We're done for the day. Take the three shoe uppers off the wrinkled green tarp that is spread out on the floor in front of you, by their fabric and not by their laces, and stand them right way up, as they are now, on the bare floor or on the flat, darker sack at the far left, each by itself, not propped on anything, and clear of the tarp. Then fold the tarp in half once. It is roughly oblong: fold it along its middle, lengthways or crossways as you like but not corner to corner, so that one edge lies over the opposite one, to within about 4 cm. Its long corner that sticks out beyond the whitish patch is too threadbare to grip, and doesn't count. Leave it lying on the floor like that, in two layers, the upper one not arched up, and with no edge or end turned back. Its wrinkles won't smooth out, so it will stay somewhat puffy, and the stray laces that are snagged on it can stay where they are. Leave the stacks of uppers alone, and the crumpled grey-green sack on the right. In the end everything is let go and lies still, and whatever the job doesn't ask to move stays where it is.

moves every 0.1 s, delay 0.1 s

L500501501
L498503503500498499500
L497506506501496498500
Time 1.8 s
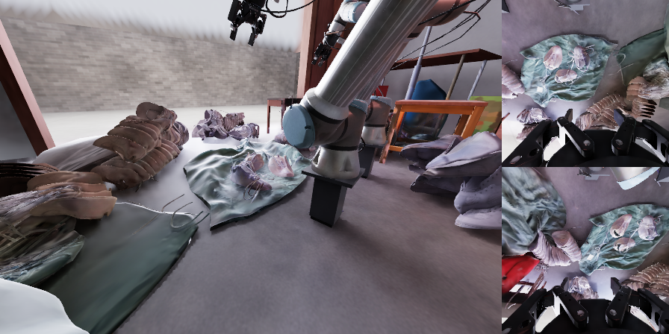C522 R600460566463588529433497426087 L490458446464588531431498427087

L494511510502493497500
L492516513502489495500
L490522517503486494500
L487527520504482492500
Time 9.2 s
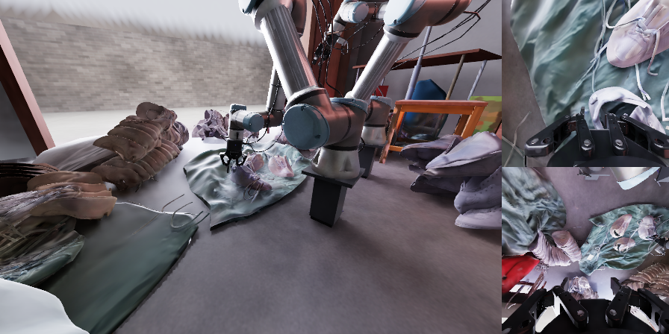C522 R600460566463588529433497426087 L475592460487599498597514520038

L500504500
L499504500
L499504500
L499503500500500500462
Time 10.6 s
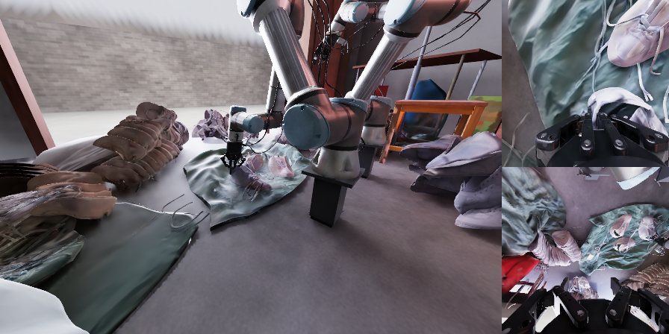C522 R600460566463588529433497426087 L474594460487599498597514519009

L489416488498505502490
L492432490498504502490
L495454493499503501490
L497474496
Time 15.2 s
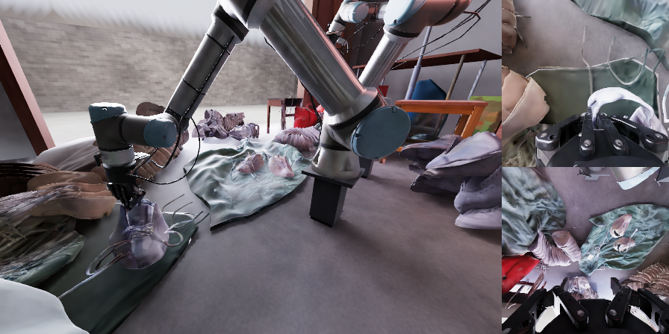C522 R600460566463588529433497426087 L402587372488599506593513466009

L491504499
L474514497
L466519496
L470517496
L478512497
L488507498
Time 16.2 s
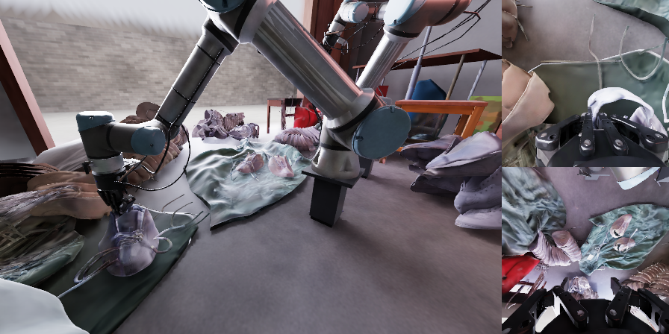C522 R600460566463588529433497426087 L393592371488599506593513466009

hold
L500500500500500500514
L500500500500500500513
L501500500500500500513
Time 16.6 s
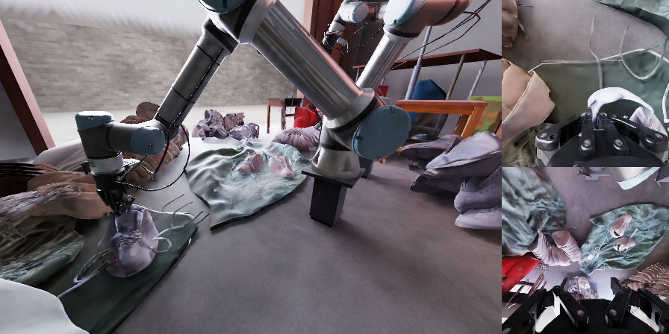C522 R600460566463588529433497426087 L393592370488599506593513466009

L501500500500500500513
L501500500500500500512
hold
hold
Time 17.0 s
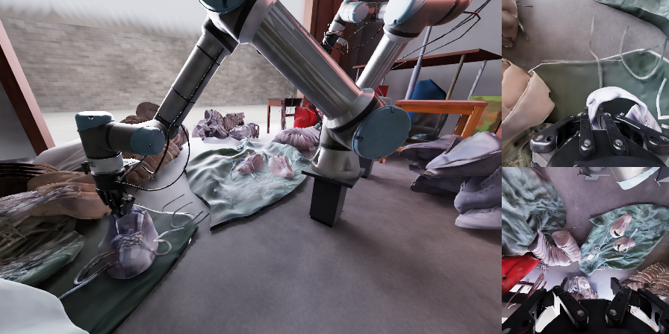C522 R600460566463588529433497426087 L393592370488599506593513466022

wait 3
L501478499
L509432496
L521390494
L520400494
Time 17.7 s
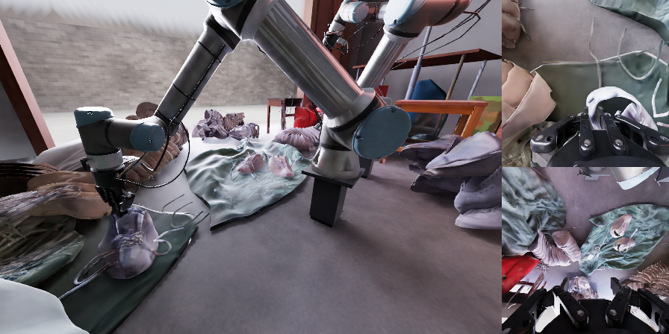C522 R600460566463588529433497426087 L394586370488599506593513466022

L524404494
L518435496
L513459498
L507478499
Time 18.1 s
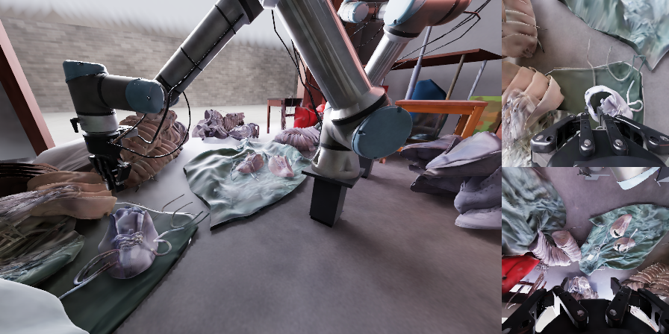C522 R600460566463588529433497426087 L398565369488599506593513466022

L504489499
L502495500
L501498500
hold
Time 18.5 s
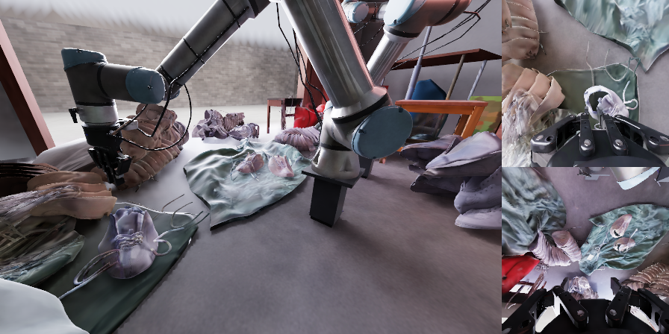C522 R600460566463588529433497426087 L400559369488599506593513466022

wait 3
L499502507500502500500
L499504528500508500500
L499507561500517499500
L502511600500527499500
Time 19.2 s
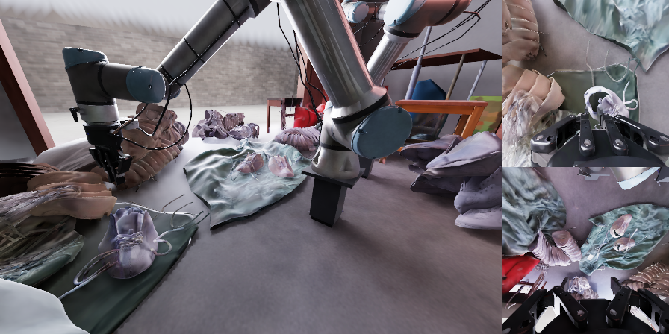C522 R600460566463588529433497426087 L400559371488599506592513464022

L510516640500538498500
L510514619500533499500
L522517645500540498500
L520513608500531499500
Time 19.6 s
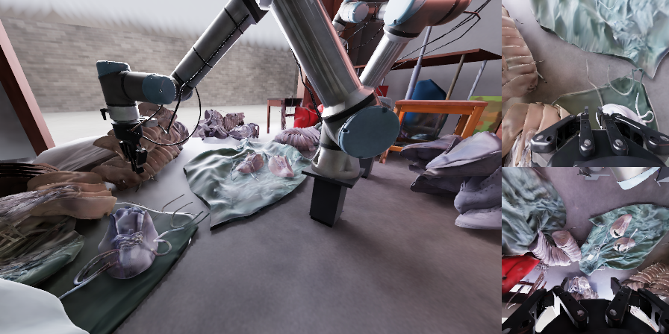C522 R600460566463588529433497426087 L401562398491599509580512441022

L535516639500540498500
L530513607500531499500
L550517641500542499500
L542514609500532499500
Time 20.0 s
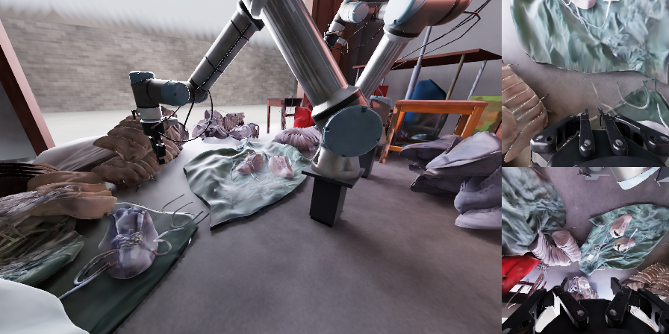C522 R600460566463588529433497426087 L407565428495599511559512420022

L567517640500544499500
L555514607500534499500
L582517635500545498500
L566514603500535498500
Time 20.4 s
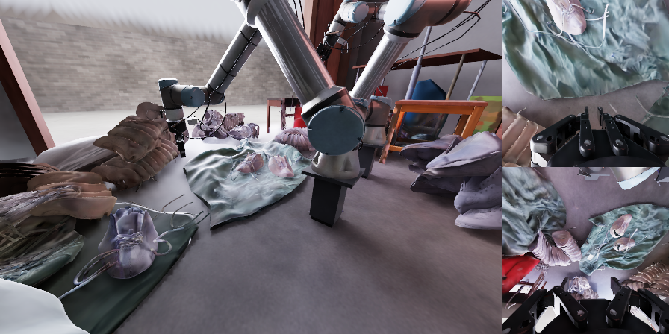C522 R600460566463588529433497426087 L420568458500599512531511406022

L595517626500545498500
L576514595500535499500
L606517612501544498500
L583513584501534499500
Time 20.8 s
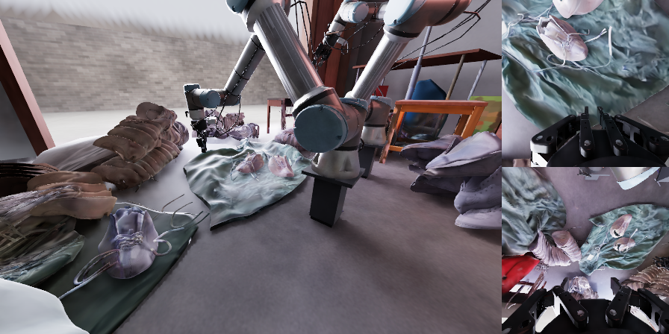C522 R600460566463588529433497426087 L439571485505599511499511401022

L611516596501543498500
L586512571500533499500
L610515579500540498500
L585512558500530499500
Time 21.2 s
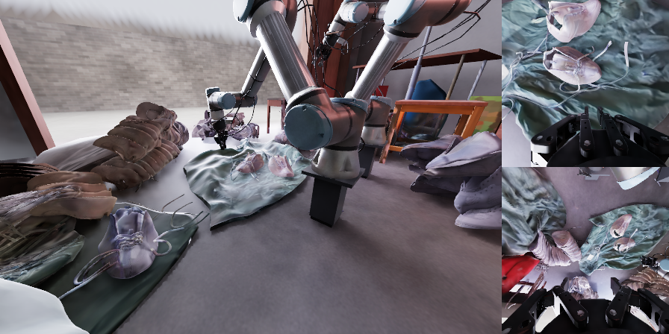C522 R600460566463588529433497426087 L462574507509599510468512406022

L605513562501536498500
L616514560501539498500
L595511547501532498500
L597511542501532498500
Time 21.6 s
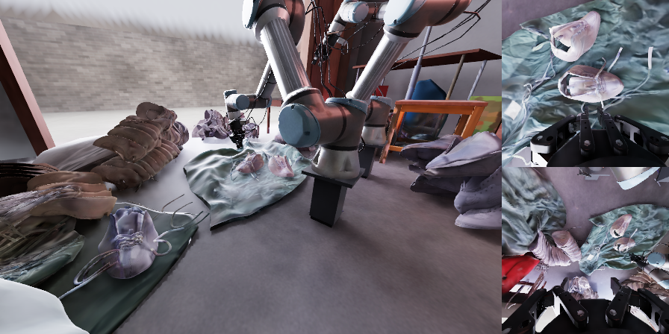C522 R600460566463588529433497426087 L486577523513599507442513420022

L586510533500528499500
L570509525500522499500
L550507516500516499500
L530505509500509500500
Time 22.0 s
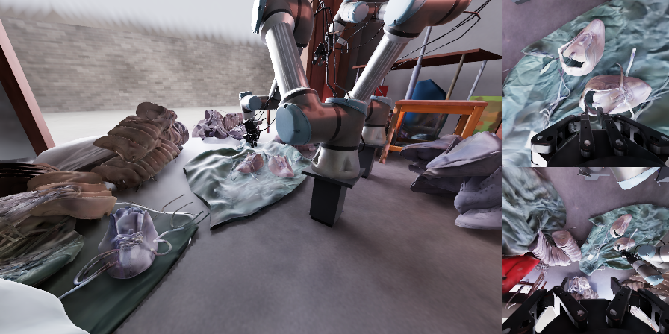C522 R600460566463588529433497426087 L505579531516599504426515434022

L516503505500505500500
L508503502
L504502501
L502502500
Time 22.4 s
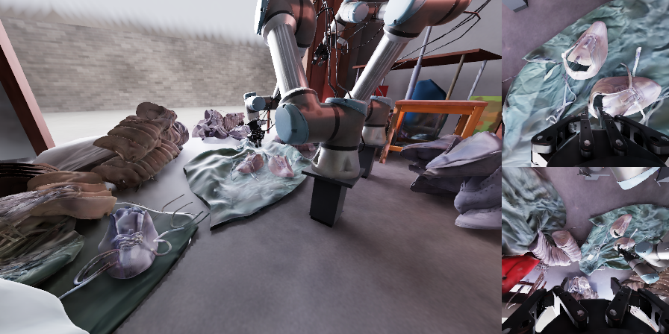C522 R600460566463588529433497426087 L512579533516599503421515440022

hold
hold
hold
hold
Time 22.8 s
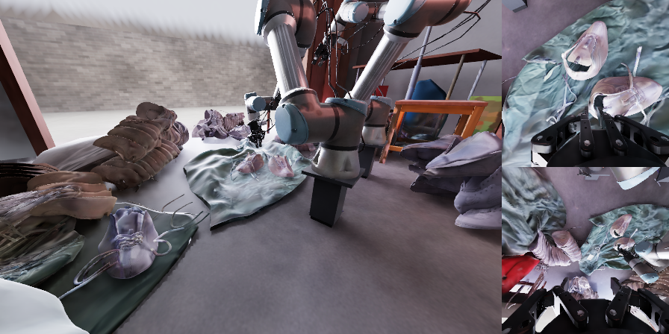C522 R600460566463588529433497426087 L513580533516599503421515441022

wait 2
L501505500501500500505
L502511499502501500505
L503515499503502500505
L504518499503502500505
L504515499503502500500
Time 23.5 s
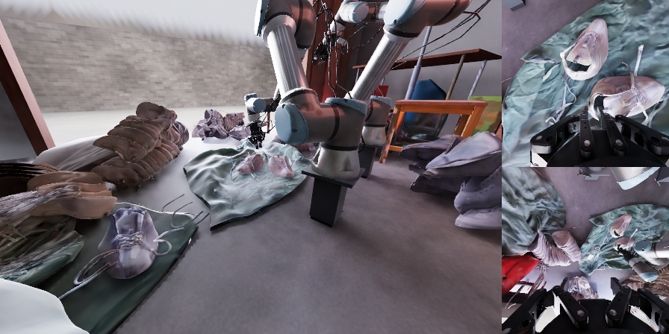C522 R600460566463588529433497426087 L513582533516599504421515441026

L504515500503502500500
L504515500
L504514500
L504514500
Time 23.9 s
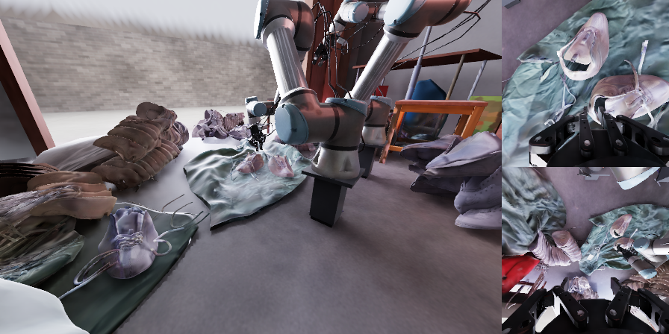C522 R600460566463588529433497426087 L514586533516599506420517443027

L503513500
L503512501
L503510501
L502509501
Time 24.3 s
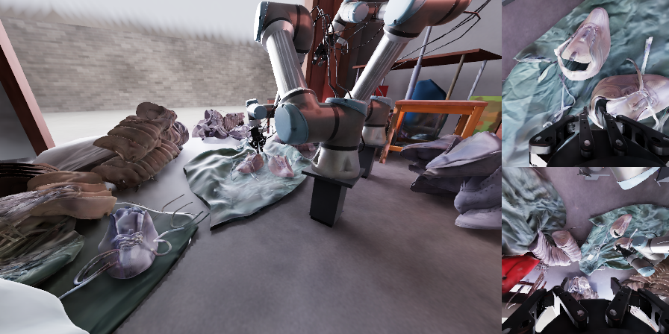C522 R600460566463588529433497426087 L514589533516599507419517443027

L502509501
L502508501
L502507501
L502506501
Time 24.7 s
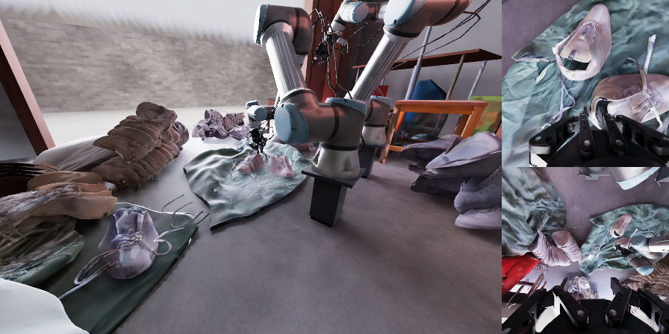C522 R600460566463588529433497426087 L515591533516599507419517443027

L502506501
L501505501
L501504501
L501504501
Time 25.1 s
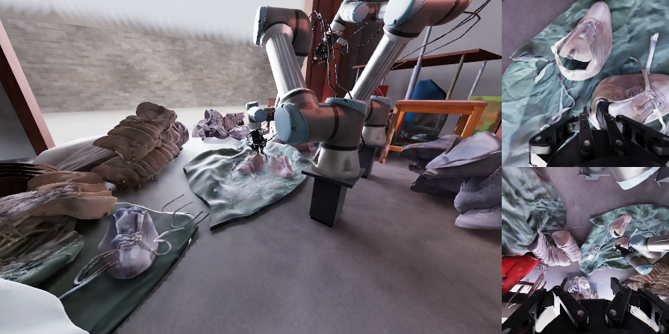C522 R600460566463588529433497426087 L515593533516599507419517443027

L501503501
L501503501
L501503501
L501504501
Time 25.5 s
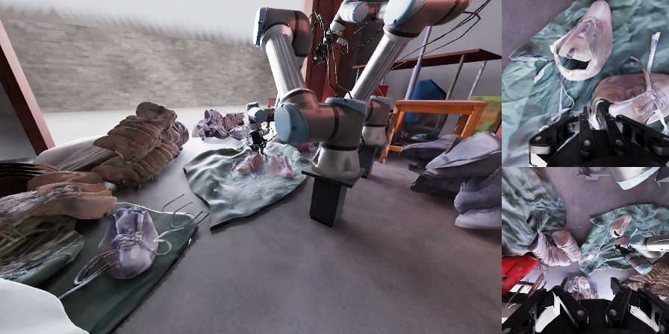C522 R600460566463588529433497426087 L515594533516599507419517443027

L501504501
L501504502
L501504502
L501504502
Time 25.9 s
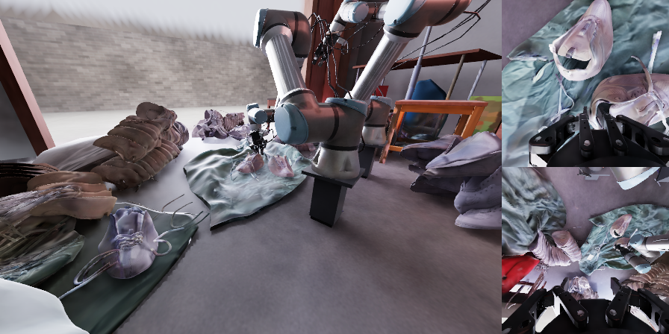C522 R600460566463588529433497426087 L515595533516599507419517443027

L501502502
L501501502501500500473
L501501501501500500473
L501500501501500500473
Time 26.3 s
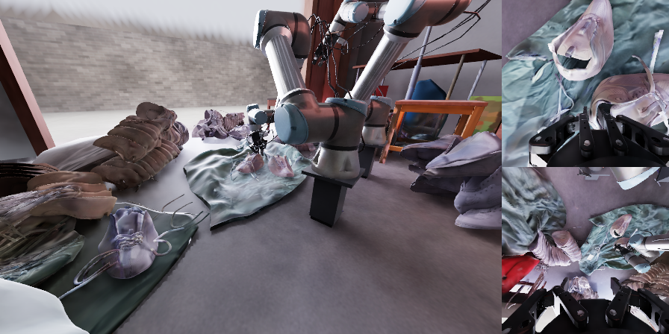C522 R600460566463588529433497426087 L515596533516598507419517443027

hold
L501500500500500500480
L500500500500500500489
L500500500500500500490
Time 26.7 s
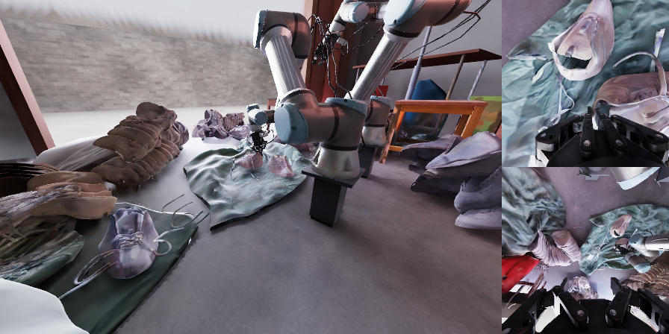C522 R600460566463588529433497426087 L516596533516598507419517443010

L500500500500500500490
L500500500500500500491
L500480497502500495491
L501436490507500485491
L502390481513501476491
L501398482512500479491
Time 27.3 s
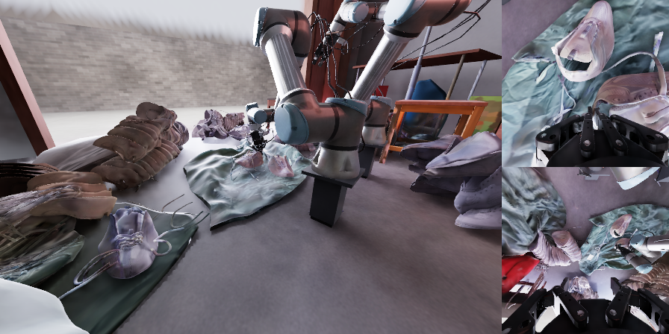C522 R600460566463588529433497426087 L516591532520597509420522444009

L502400481513500480491
L501431486509500487491
L501455491506500491491
L500474495503500495491
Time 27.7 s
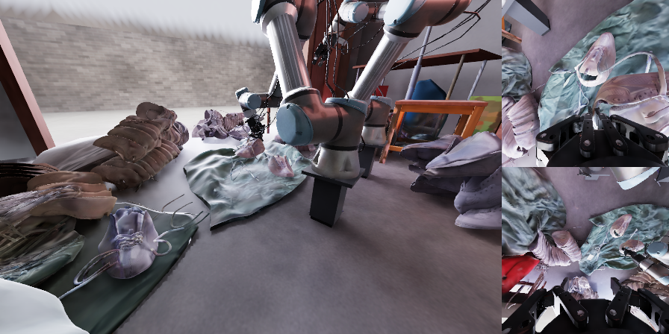C522 R600460566463588529433497426087 L516568528536591518425540447009

L500486497
L500493498
L500496499
L499497500
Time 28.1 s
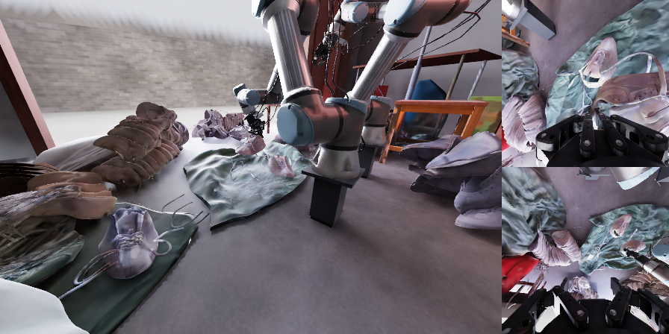C522 R600460566463588529433497426087 L517563527539590520427544448009

hold
hold
hold
hold
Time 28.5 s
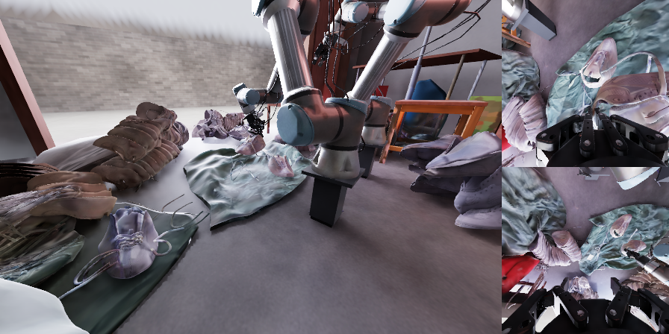C522 R600460566463588529433497426087 L516563527540590520427544448009

hold
L497502499
L489503493500497500491
L476506484500494500491
L460510472500490500491
L444514458500485500491
L430517443500481500491
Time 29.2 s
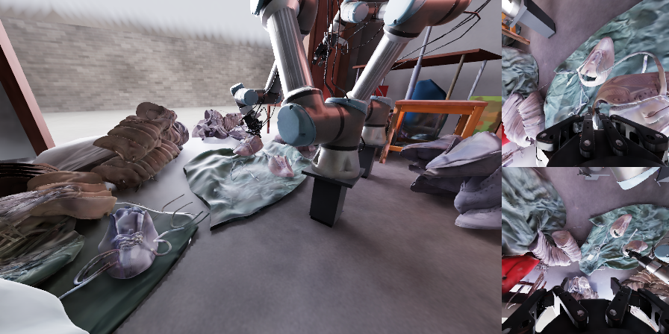C522 R600460566463588529433497426087 L511563524538590522429544445009

L418520426500476500492
L409523409499472500492
L429519425499477500492
L427520412499475499492
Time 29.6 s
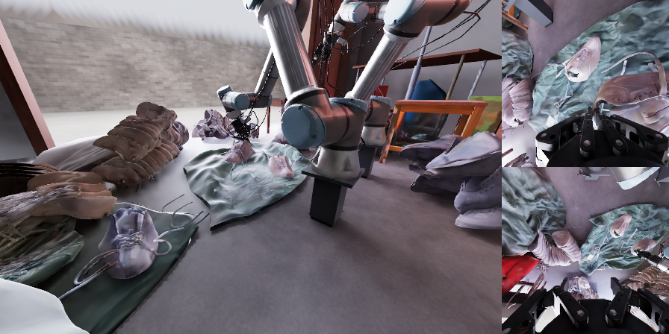C522 R600460566463588529433497426087 L495567511534590528438544435009

L426522397499472499492
L442518414500477499492
L439520395500472499492
L441521377500468499492
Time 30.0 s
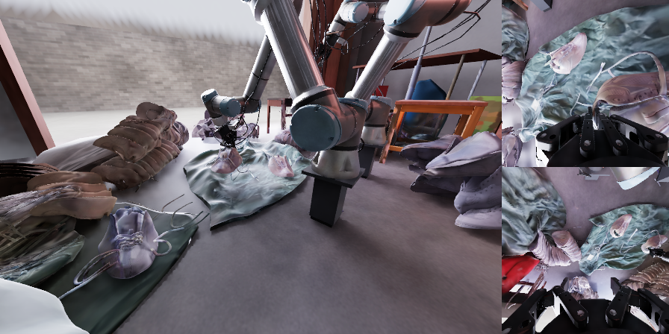C522 R600460566463588529433497426087 L475572487527590535456544422009

L455517398500474500492
L457519378499470500492
L463521362499466499492
L474517386499472499492
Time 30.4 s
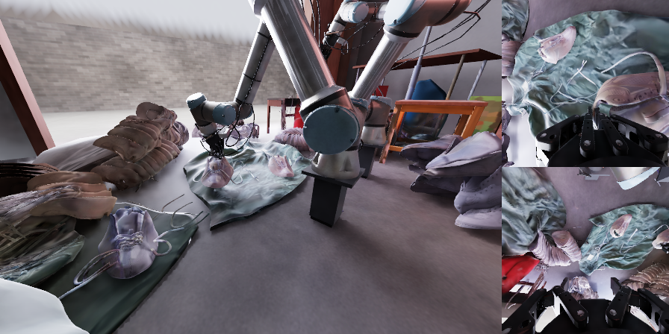C522 R600460566463588529433497426087 L462576461518590540476544413009

L481518368500468499492
L492519355500464499492
L497515383500471499492
L508516369500467499492
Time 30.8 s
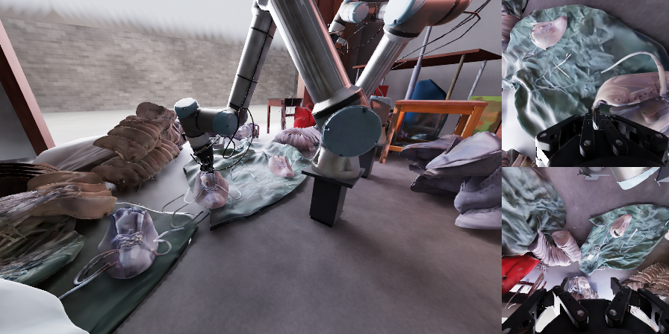C522 R600460566463588529433497426087 L456580429507590543500543410009

L522516361500464499492
L522512389500471499492
L534513379500467499492
L548512376500464499492
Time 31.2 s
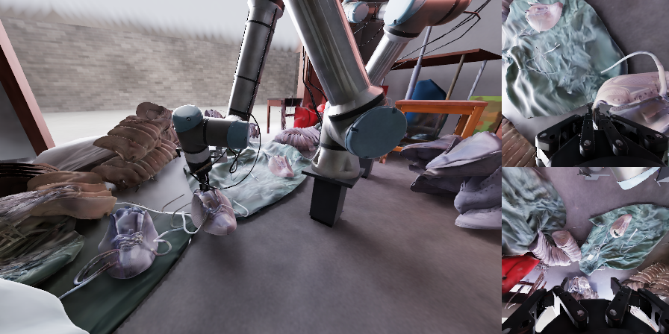C522 R600460566463588529433497426087 L458583398495590544524543413009

L542510402500471500492
L555509397500467500492
L566509398500465499492
L579508395500462499492
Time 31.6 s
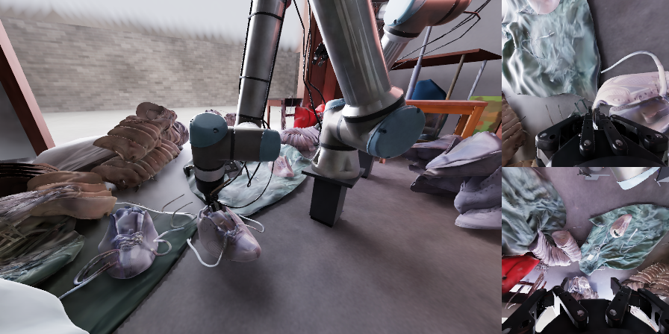C522 R600460566463588529433497426087 L468586372484590541547543423009

L566506419500470499492
L573505425500469499492
L578504432501469500492
L585504436501467500492
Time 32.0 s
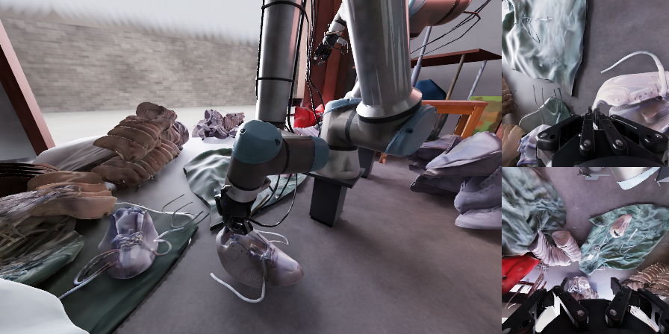C522 R600460566463588529433497426087 L485587349473590534566543439008

L589503442501466500492
L588502451501468500492
L582501461501470499492
L573500470501474499492
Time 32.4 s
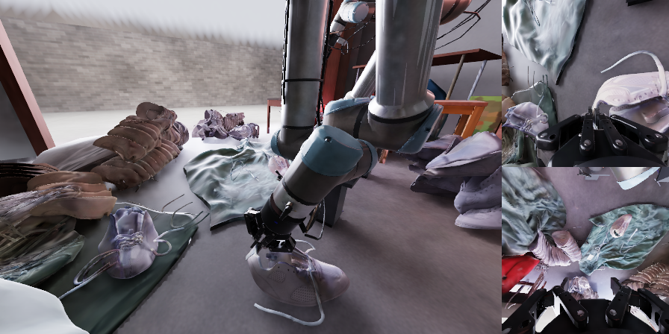C522 R600460566463588529433497426087 L505588334465590526580543459008

L562499479501478499492
L550499485500482500492
L536499491500487500492
L523500495500492500492
